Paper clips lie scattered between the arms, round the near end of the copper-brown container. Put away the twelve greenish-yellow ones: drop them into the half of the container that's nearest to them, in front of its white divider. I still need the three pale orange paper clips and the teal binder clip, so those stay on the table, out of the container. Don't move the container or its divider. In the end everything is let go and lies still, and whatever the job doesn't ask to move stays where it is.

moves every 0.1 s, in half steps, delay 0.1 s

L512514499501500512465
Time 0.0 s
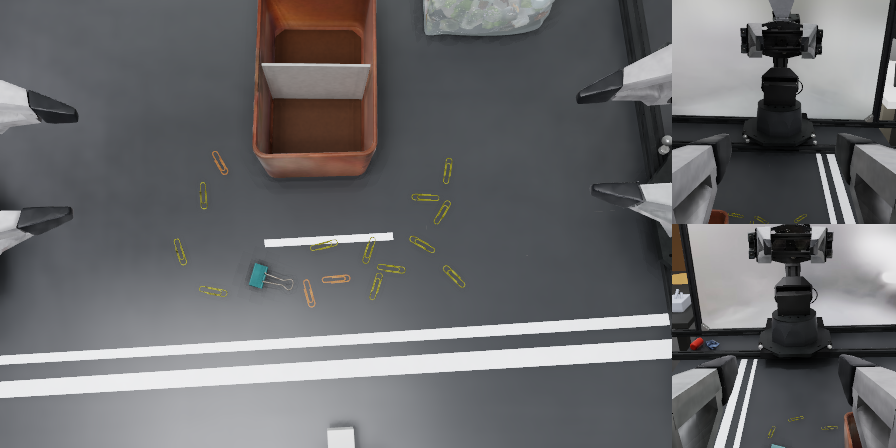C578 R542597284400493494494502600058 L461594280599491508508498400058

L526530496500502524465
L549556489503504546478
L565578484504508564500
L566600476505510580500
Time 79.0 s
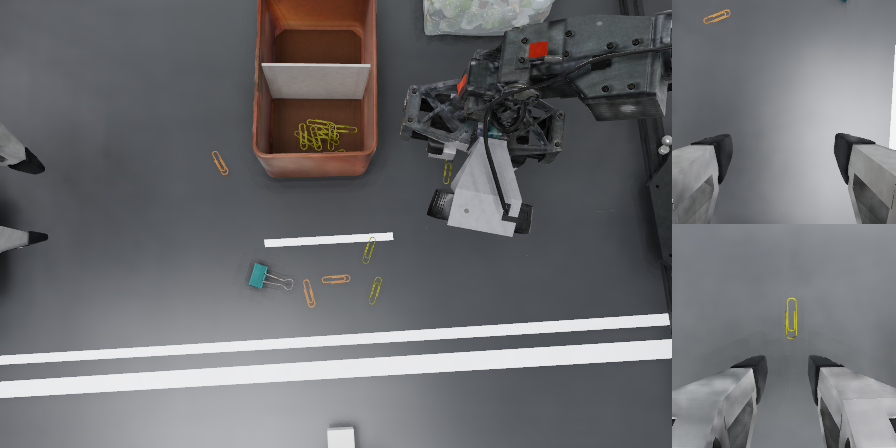C578 R535671306497600501401497516023 L436636284551585508515500401056

R500546496500502494500
R506534494499500492500
R510526493499500492500
R510522493498500494500
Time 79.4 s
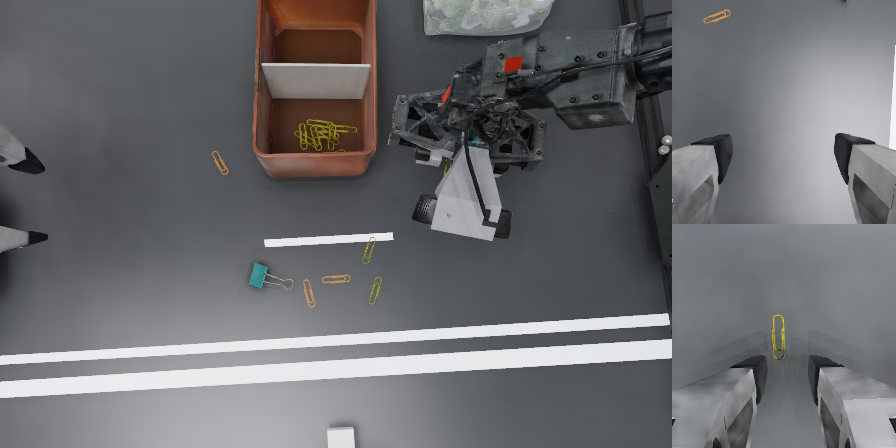C578 R534673306498600501402498517023 L436636284551585508515500401056

R508520493498498494500
R508518495498498494500
R510516495498500494500
R506508496
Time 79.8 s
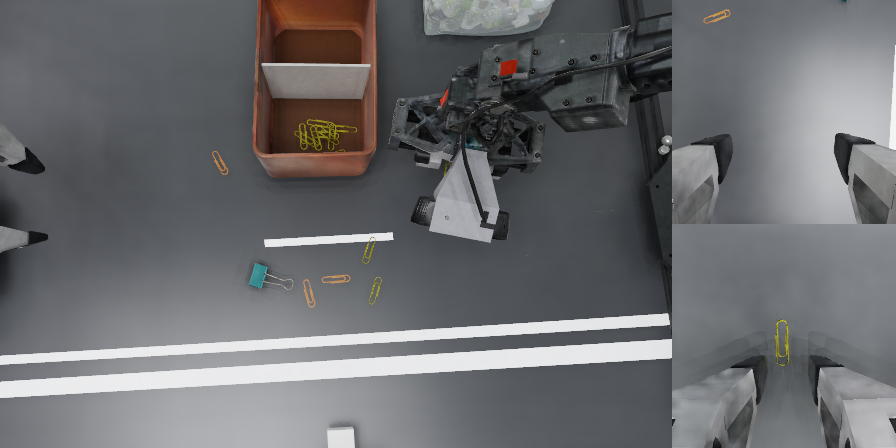C578 R535675306500600500401500517023 L436636284551585508515500401056

R504506498
R504504500
hold
hold
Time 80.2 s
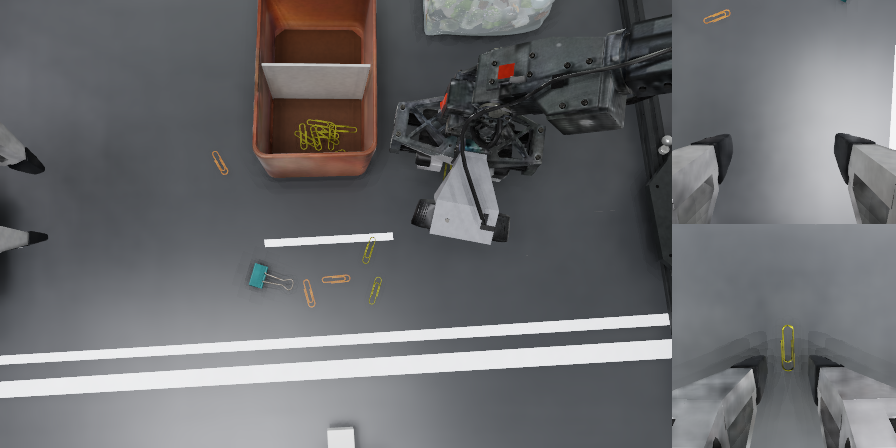C578 R536676305500600500401500517023 L436636284551585508515500401056

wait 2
R500510500
R500520498502498500500
R500524498
R498520498
R500512500
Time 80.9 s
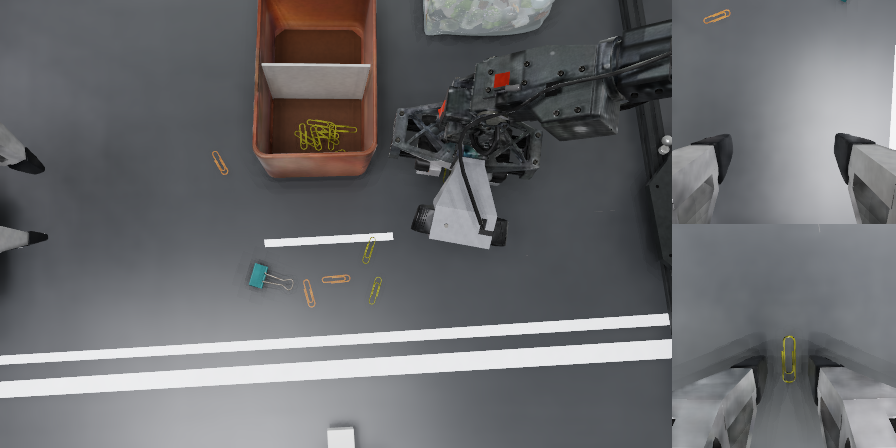C578 R536678305500600501401500516024 L436636284551585508515500401056

R500512502
R500512500500500500494
R500508502500500500494
R500508502500500500486
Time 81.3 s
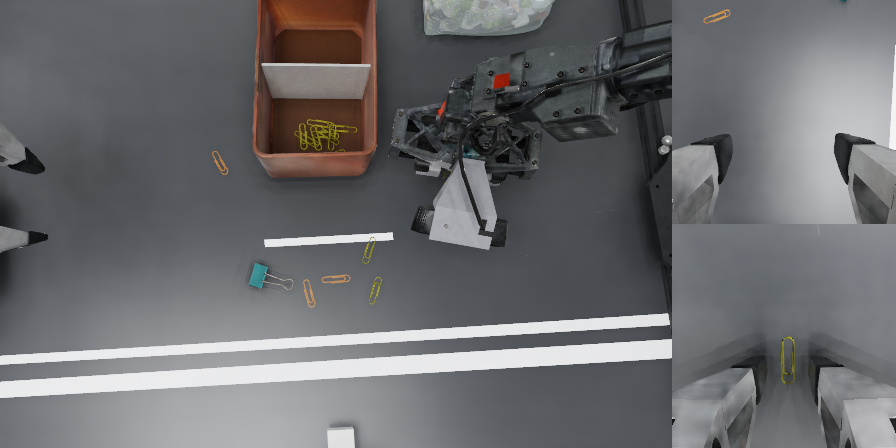C578 R535678305500600501401500516021 L436636284551585508515500401056

R502510502500500498489
R500508500500500500485
R500508502500502500490
R508488501
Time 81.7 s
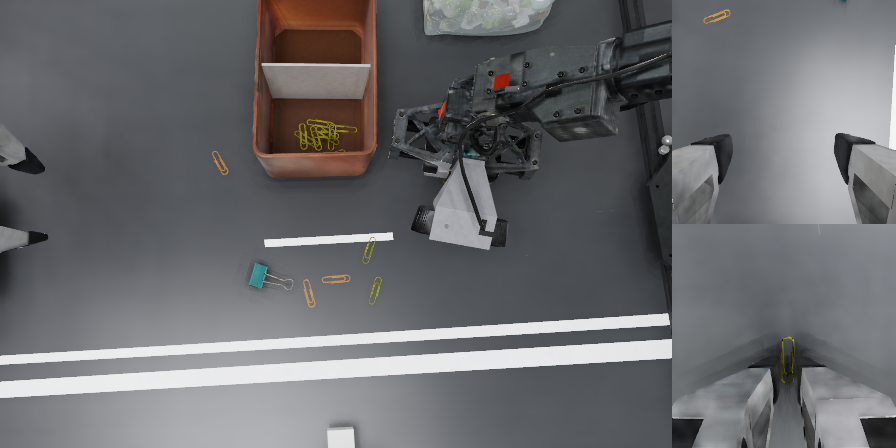C578 R536678305500600501401500516006 L436636284551585508515500401056

R514470499
R522442497
R524422500
R488400507500504502496
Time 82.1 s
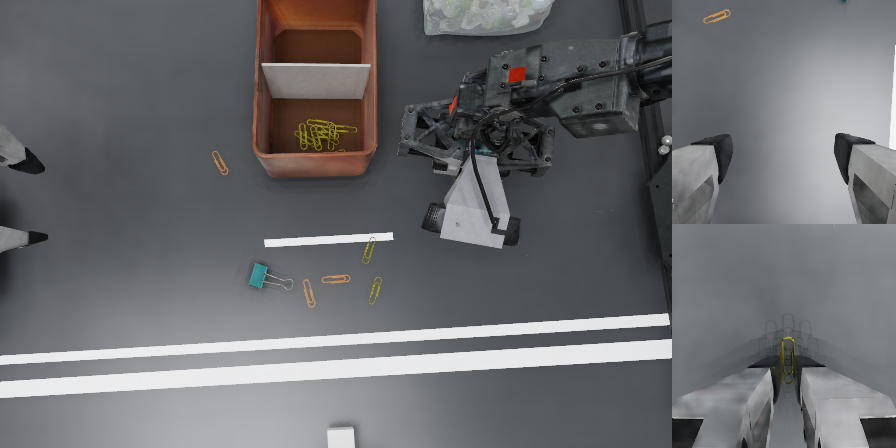C578 R539669305501600501401501516006 L436636284551585508515500401056

R451388515500508500496
R406380524500510502496
R382380530500510504496
R361412535500510504496
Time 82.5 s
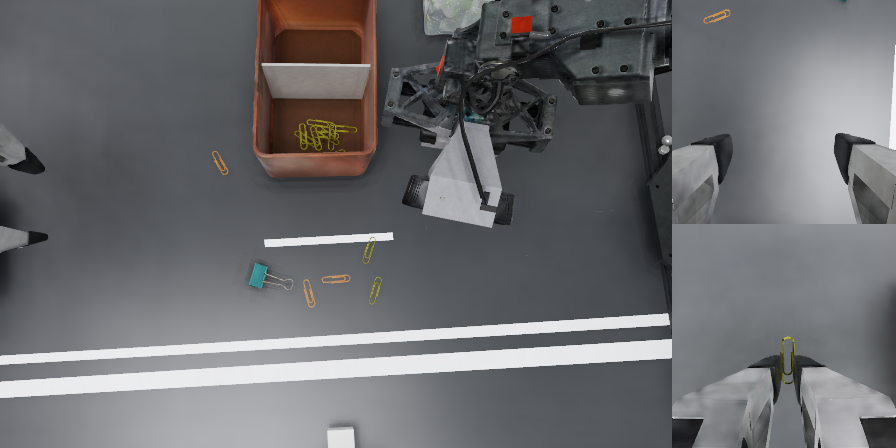C578 R524651307502600500402502520006 L436636284551585508515500401056

R351436541500510502496
R361494541502510502496
R379538538500510504496
R418574529502508504496
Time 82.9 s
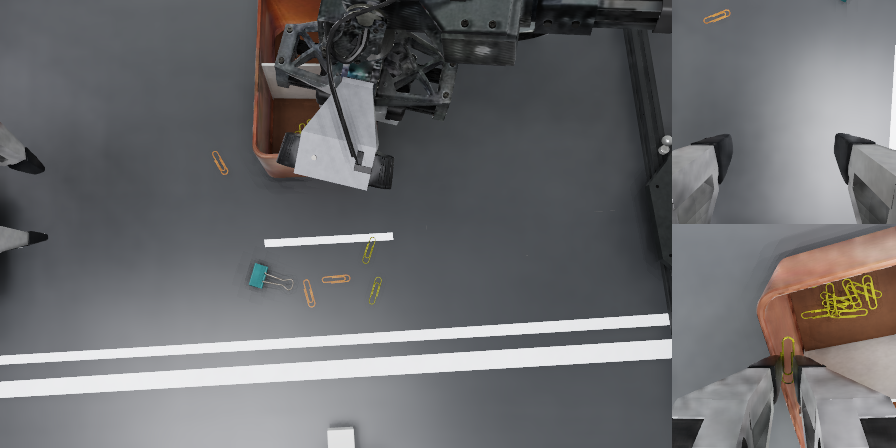C578 R504652312503600500403503524006 L436636284551585508515500401056

R446590523502508506496
R471568518502506506496
R483542515502504506496
R493518512
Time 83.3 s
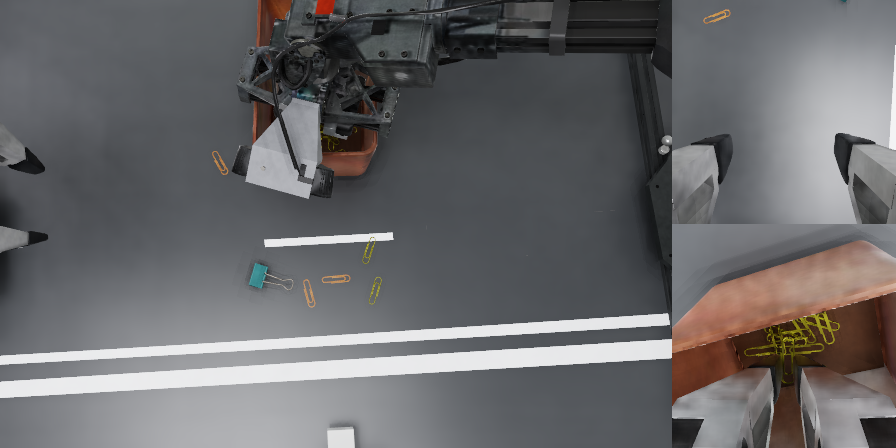C578 R498667313502600500403502526006 L436636284551585508515500401056

R497502512
R497494508
R497490510
R497490510
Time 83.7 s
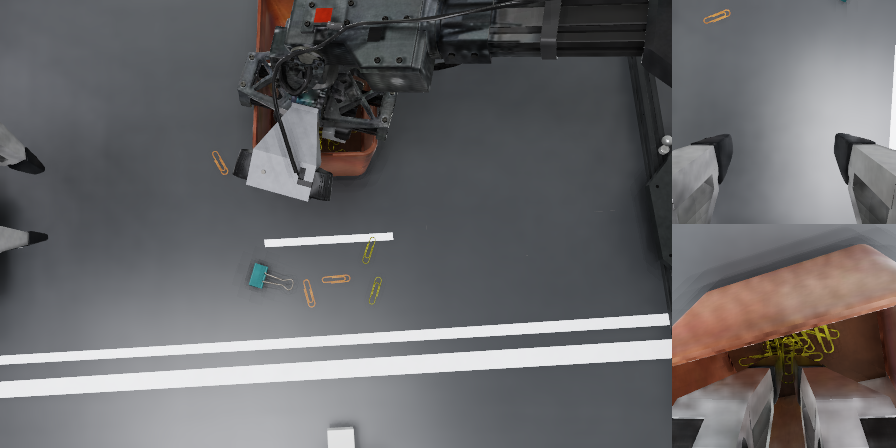C578 R498668313502600500403501526006 L436636284551585508515500401056

R497490510
R497490508
R498490506
R498492504
R498492502
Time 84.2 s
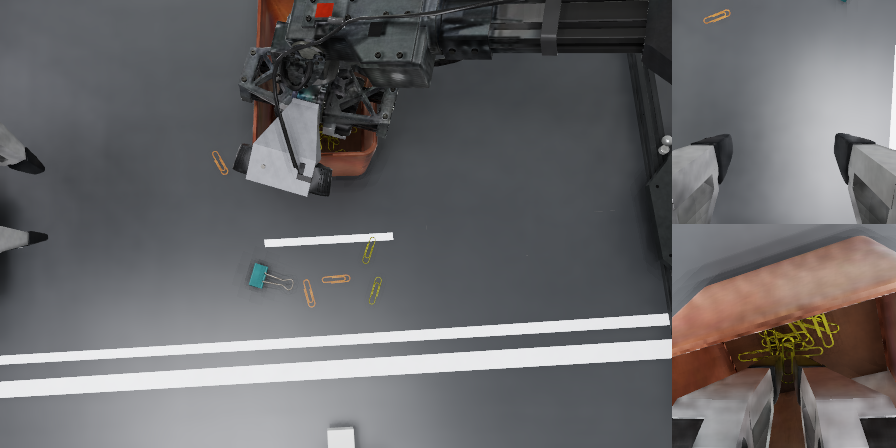C578 R498668314502600500404501527006 L436636284551585508515500401056

R496492500
R498492500
R496492500
R498494500
R498496500
R498496500
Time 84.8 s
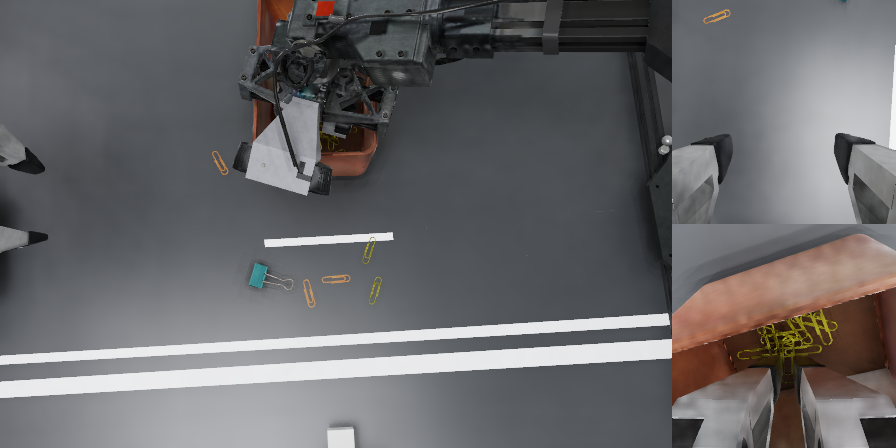C578 R498667315501600501404501527006 L436636284551585508515500401056

R498498498
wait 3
R498480500500500500514
R500462498500500500508
R505414486500500500505
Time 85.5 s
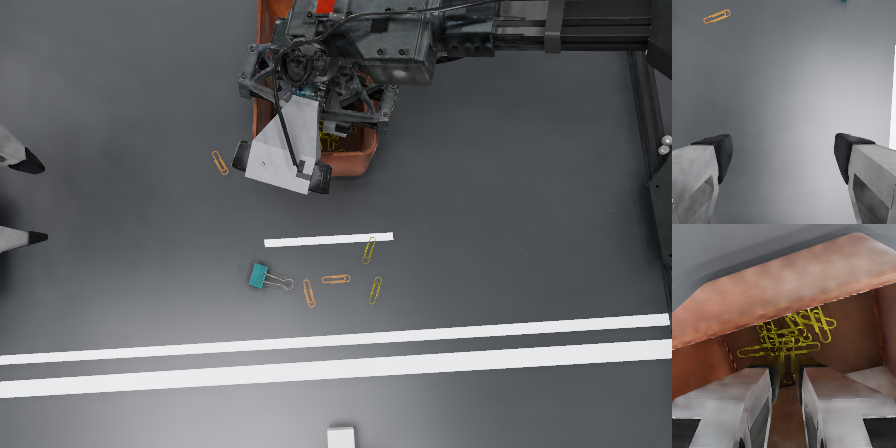C578 R498664315501600501404501527014 L436636284551585508515500401056

R510376475
R522386437500502500510
R534412402500500500510
R546482373500498500506
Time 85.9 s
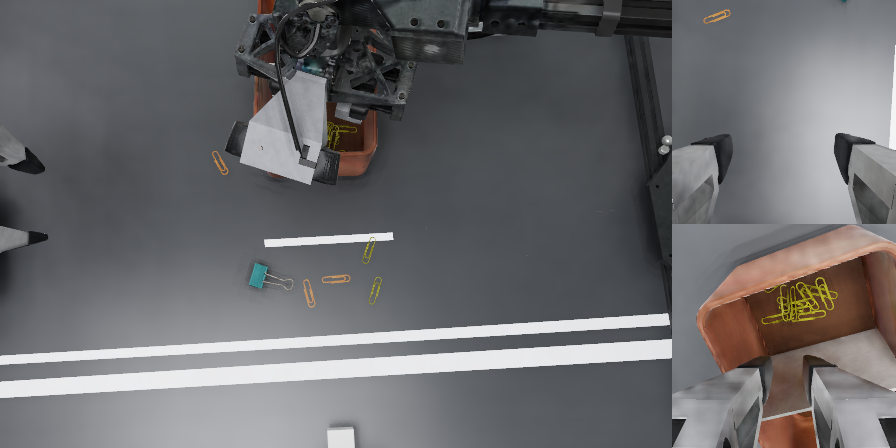C578 R502644305499600501405499530023 L436636284551585508515500401056

R557540361
R552600383498500496500
R544634409
R534642440
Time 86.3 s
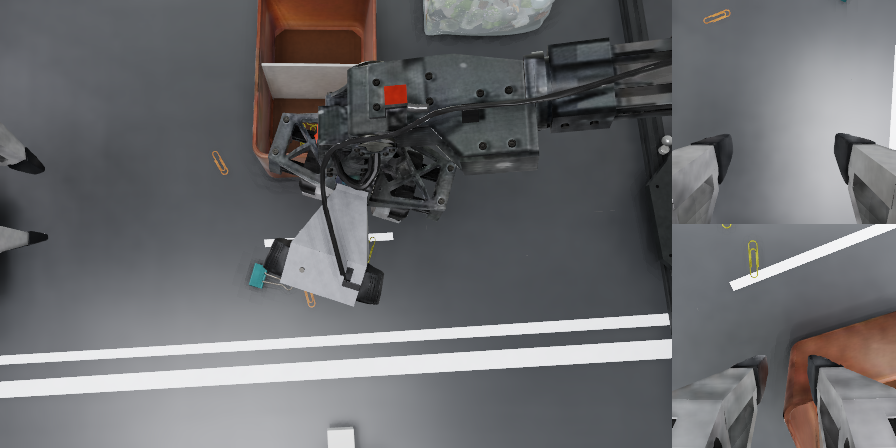C578 R508655286498600501404498529023 L436636284551585508515500401056

R527642460
R519614479500502494500
R517586489500502494500
R514554495500500494500
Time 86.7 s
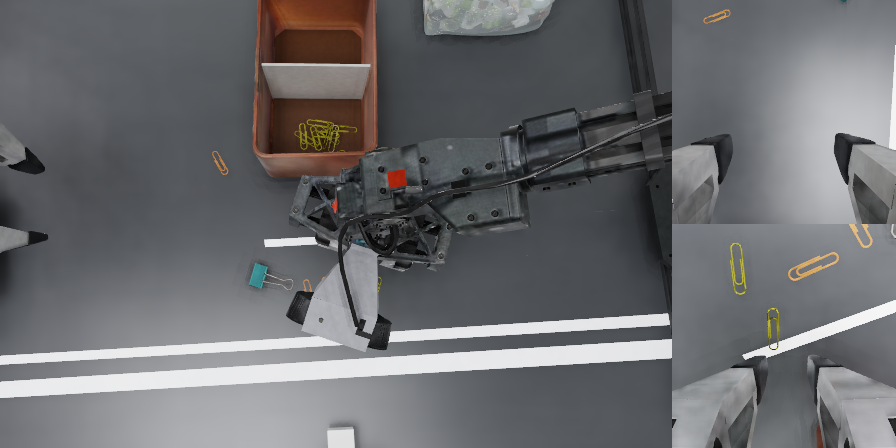C578 R510671281497600501405497530023 L436636284551585508515500401056

R514536499501500492500
R514528499501500492500
R516528499501500492500
R514526499501500492500
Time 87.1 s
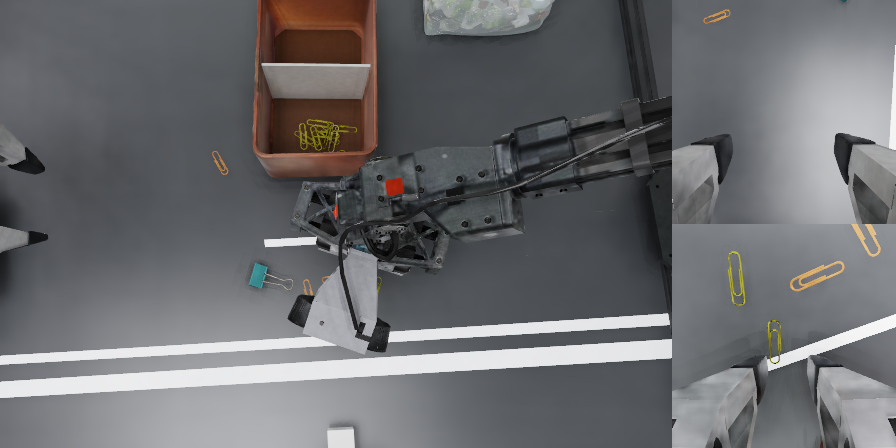C578 R510673281498600501405498530023 L436636284551585508515500401056

R514524499501500492500
R512518499
R508510499
R504506498
